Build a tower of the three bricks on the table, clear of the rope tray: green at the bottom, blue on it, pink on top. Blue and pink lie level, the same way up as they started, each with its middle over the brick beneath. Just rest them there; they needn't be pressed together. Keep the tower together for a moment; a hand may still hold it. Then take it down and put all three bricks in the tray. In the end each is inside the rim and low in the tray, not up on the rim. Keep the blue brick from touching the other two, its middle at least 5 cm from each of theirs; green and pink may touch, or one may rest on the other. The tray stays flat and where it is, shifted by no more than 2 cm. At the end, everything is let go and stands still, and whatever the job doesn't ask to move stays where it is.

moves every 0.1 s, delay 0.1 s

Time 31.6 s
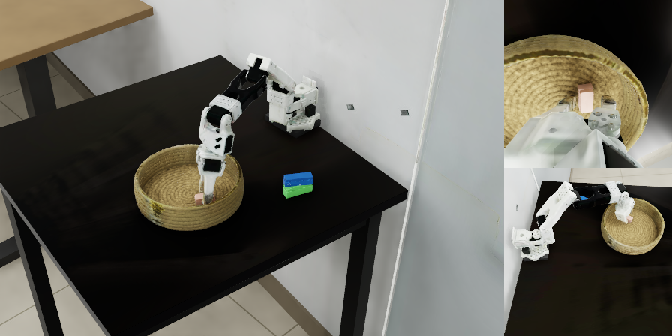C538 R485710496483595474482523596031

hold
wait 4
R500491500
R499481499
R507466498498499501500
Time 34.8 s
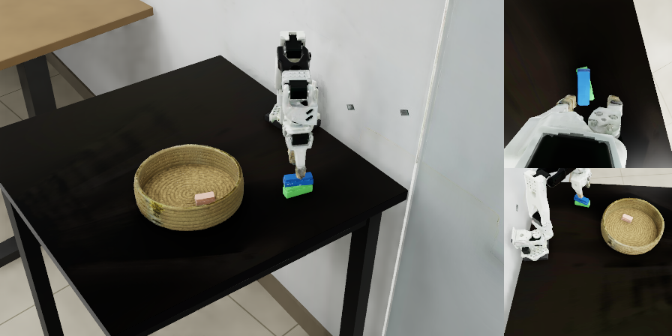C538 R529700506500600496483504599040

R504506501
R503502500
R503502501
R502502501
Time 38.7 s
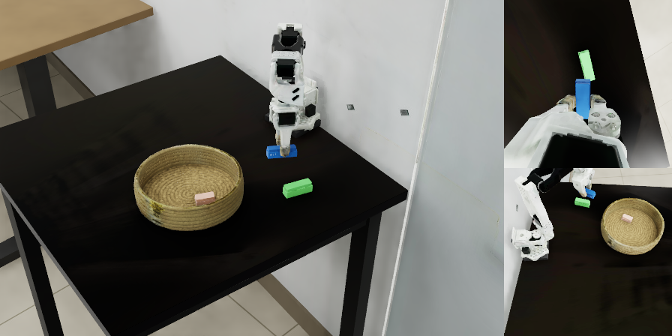C538 R522691508498599483485516597017

R462498502496501505490
R462498502497501505490
R476498501498501503490
R476498502501501502490
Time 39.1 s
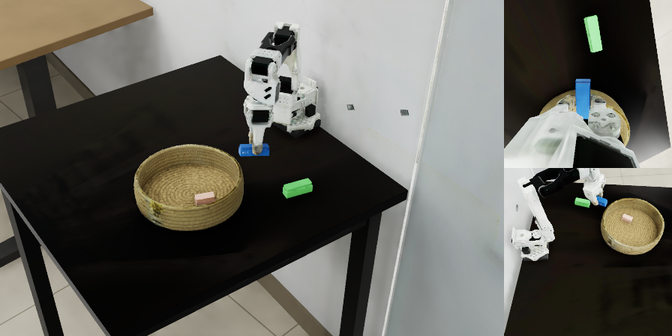C538 R509691509493598480485519597017

R467498504502500503490
R474499504
R476499503502500501490
R468499505503499501490
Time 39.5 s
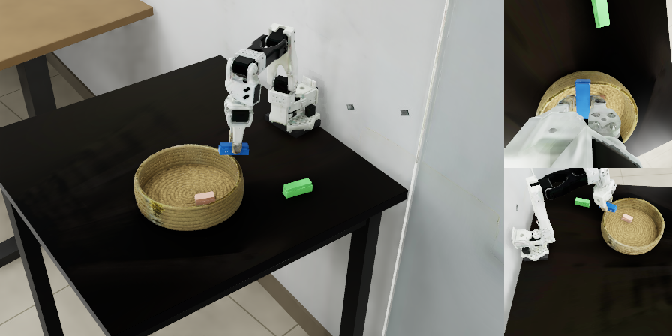C538 R499691510490598482485516598017

R470499505502501501490
R475508504503500500490
R474518505505499499490
R475520506505500498490
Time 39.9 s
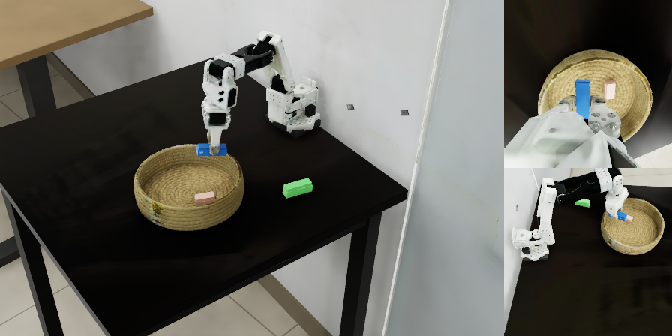C538 R488694512490599488485511598017

R485519504504500497490
R493518502504500497490
R496516502504500497490
R496512502503500498490
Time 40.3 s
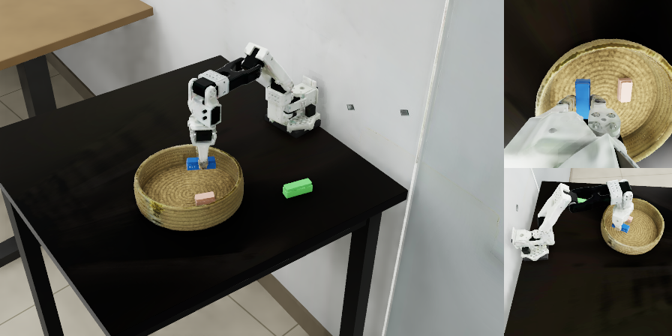C538 R483703513496600495486504599017

R496510502502499498490
R496508502502499499490
R496505502
R497504501
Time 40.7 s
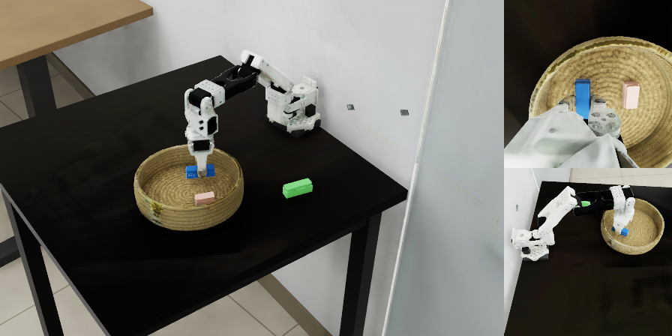C538 R483707513499600498485501599017

R497505501
R496507501
R497506501
R497503502500500500516
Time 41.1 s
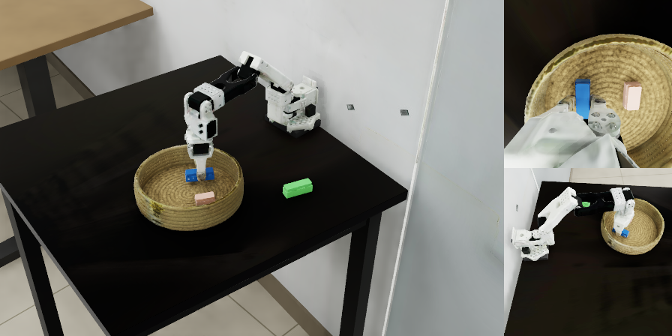C538 R482709513498600498485502599017

R497500502499500501516
R497500502499500501514
R498500502
R496497501
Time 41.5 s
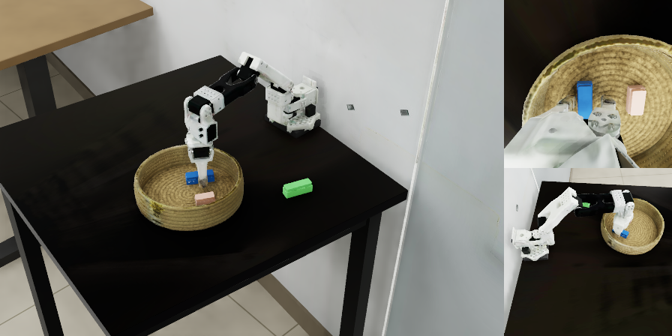C538 R483711513499600499486501599031

R498498500
R499499500
hold
hold
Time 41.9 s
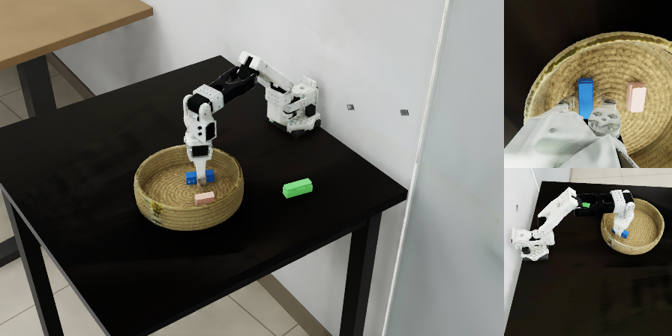C538 R482710513498600498486501599032

hold
R500491500
R500482500
R505472497496497503500
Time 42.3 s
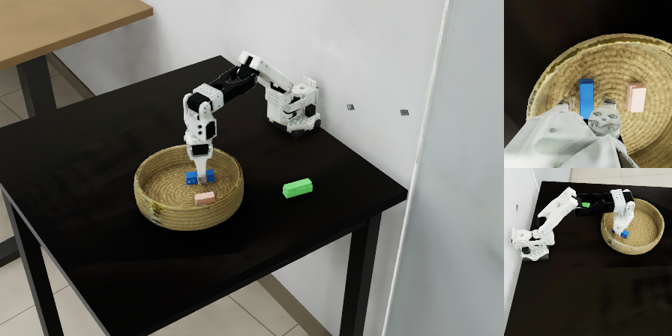C538 R482708513499600499486501599032

R512467495494495506500
R523474494494495504500
R532484493496496502500
R528490495497497500500
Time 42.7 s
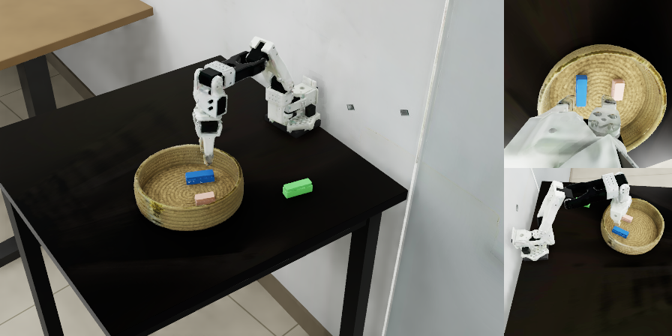C538 R487696512492599491480508598032

R528495495497497500505
R534499495497497500505
R526500496
R524501497499498499500
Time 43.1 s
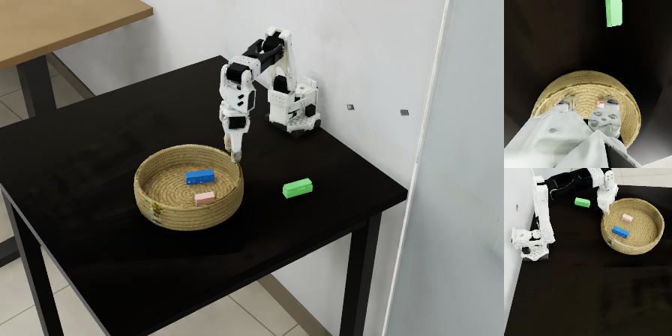C538 R499694510492599486475511596036

R532500496499498498500
R537500497501496497500
R535501498501496497500
R534501498502496497500
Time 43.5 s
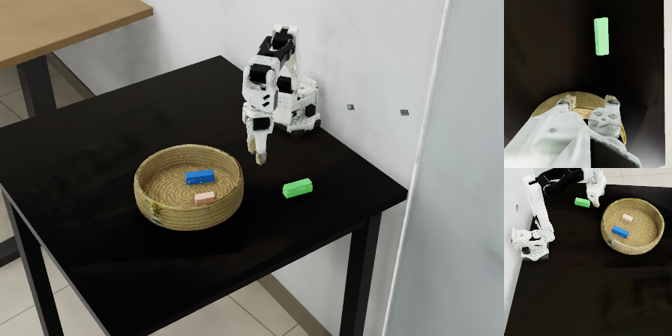C538 R511694508495599485471513595036

R534501497503496497500
R531506495503497498500
R526511496503497498500
R521512497504498499500
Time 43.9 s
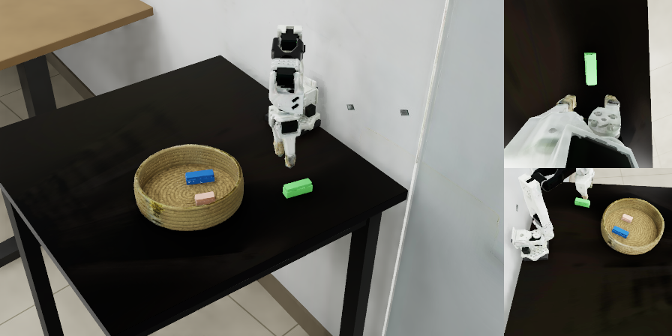C538 R524696507499599488466511593036

R512507499503499499500
R507509499503499500500
R506511498503499500500
R506512499504499500500
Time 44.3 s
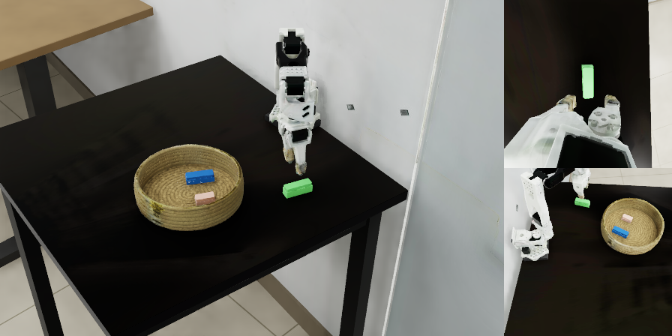C538 R528699506500600492464507593036

R504510499503500500500
R504509500503500500500
R504508500
R505508499502500500500
